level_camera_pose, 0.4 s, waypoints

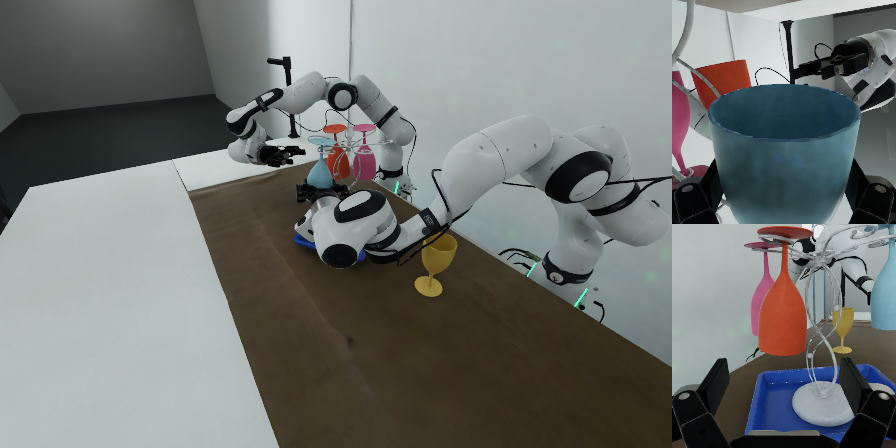R -140 401 997, 89 -11 -44, -44 7 -90, 87. L -52 376 743, -17 2 99, -98 -10 -17, 79. Camera 616, 0 58 81, 100 1 0
R465600499589489456456507410087 L487594436483502599402490483079

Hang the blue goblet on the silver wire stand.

R465600499589489456456507410088 L487595436486504599402488486039
